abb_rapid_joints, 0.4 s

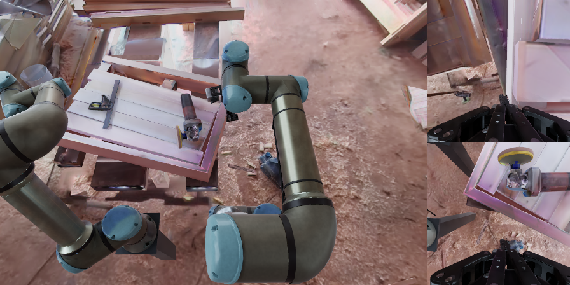R joints 89 -107 109 -92 -91 80, 367 -125 289, 0 -1 -100, 99 17 0, 1. L joints 122 -64 92 -119 -90 -130, 460 702 89, 0 0 -100, -29 -96 0, 0. Camera -174 -48 1048, 50 -2 -87, -1 -100 1
T_ROB_R: MoveAbsJ [88.7,-106.9,108.7,-91.6,-90.7,80.1], vmax, fine, tool0;
T_ROB_R: g_MoveTo 0.7;
T_ROB_L: MoveAbsJ [122.2,-64.0,92.4,-119.2,-89.6,-130.2], vmax, fine, tool0;
T_ROB_L: g_MoveTo 0.0;

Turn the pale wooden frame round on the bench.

T_ROB_R: MoveAbsJ [89.0,-107.8,109.1,-91.2,-90.7,81.6], vmax, fine, tool0;
T_ROB_R: g_MoveTo 0.1;
T_ROB_L: g_MoveTo 0.2;
